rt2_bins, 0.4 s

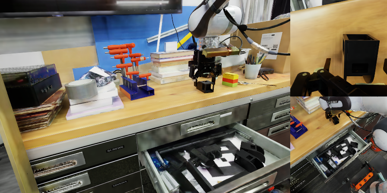R 658 -60 366, 0 0 -100, 14 99 0, 88. Camera 98 383 576, 91 -23 -34, -27 -96 -8

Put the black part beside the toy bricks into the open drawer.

0 127 128 127 128 128 128 116
